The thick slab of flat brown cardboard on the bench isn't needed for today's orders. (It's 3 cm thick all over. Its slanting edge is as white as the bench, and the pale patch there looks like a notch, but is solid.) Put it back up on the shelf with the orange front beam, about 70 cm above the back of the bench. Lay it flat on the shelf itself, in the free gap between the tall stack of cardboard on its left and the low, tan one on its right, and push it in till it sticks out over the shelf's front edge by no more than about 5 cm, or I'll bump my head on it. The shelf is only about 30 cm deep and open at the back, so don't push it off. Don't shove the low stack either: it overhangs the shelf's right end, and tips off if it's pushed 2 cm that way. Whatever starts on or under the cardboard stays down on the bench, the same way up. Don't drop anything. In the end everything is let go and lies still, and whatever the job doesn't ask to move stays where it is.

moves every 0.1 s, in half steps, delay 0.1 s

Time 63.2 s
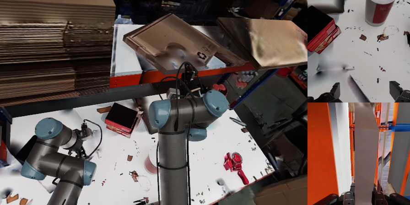C552 R567617395498496600501400496029 L474723330532594513537500407087

R489536526
R493528521
R496520513
R498512508
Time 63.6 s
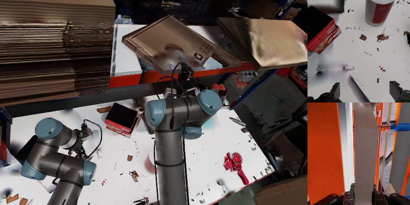C552 R565621398499496600501400497029 L474723330532594513537500407087

R499508504
R499506502
R499504502
R499504502
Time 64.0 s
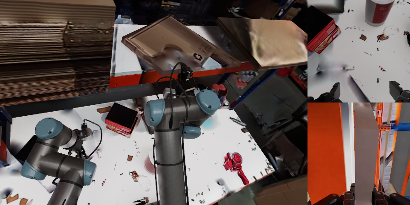C552 R565622398499497600501400497029 L474723330532594513537500407087

hold
R500502500500500500522
R500500500499500502522
R500500500499500502522
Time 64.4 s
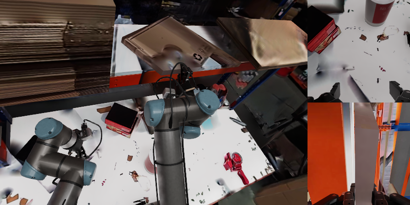C552 R565623399499497600501400497029 L474723330532594513537500407087

R500500500499500502522
R500500500500500500522
R500500500500500500507
hold
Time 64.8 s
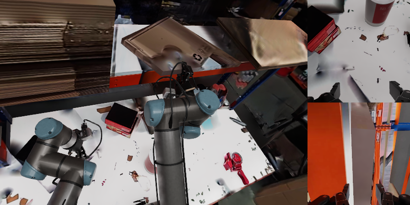C552 R565623399499497600502400497050 L474723330532594513537500407087

hold
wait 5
R504500489500500500537
R506500477500500500537
R514500446500500500537
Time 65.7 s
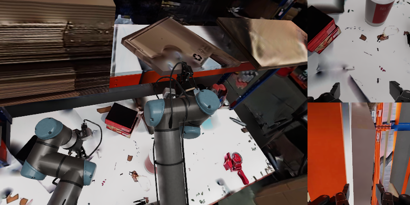C552 R565623399499497600501400497050 L474723330532594513537500407087

R522500415500500500537
R527500393500500500530
R530500377500500500515
R527500391
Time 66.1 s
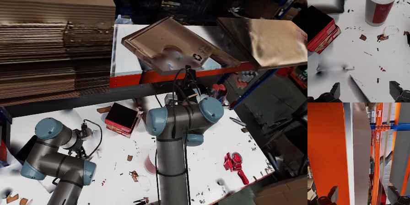C552 R568623388499497600501400497087 L474723330532594513537500407087

R522500408
R514500437
R509500461
R505500478
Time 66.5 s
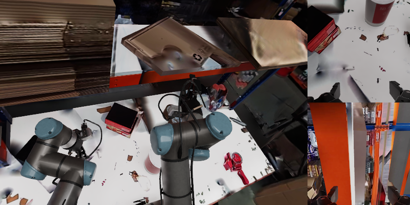C552 R570623379499497600501400497088 L474723330532594513537500407087

R504500489
R502500494
hold
hold
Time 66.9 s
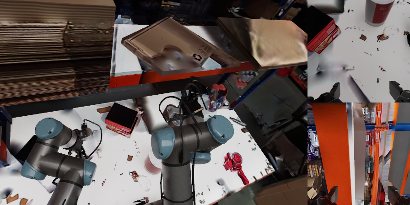C552 R570623377499497600501400497088 L474723330532594513537500407087

hold
hold
hold
hold
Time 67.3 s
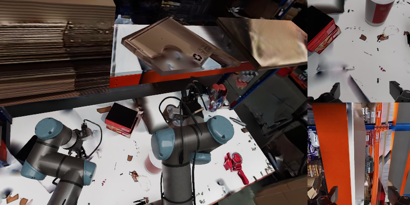C552 R570623377499497600501400497088 L474723330532594513537500407087

hold
hold
hold
hold
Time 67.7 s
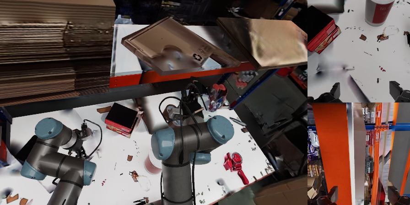C552 R570623377499497600501400497088 L474723330532594513537500407087

hold
hold
hold
hold
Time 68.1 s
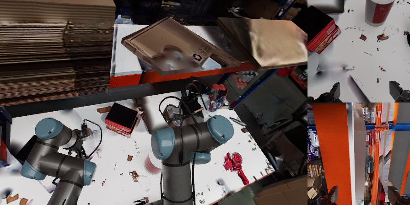C552 R570623377499497600501400497088 L474723330532594513537500407087

done
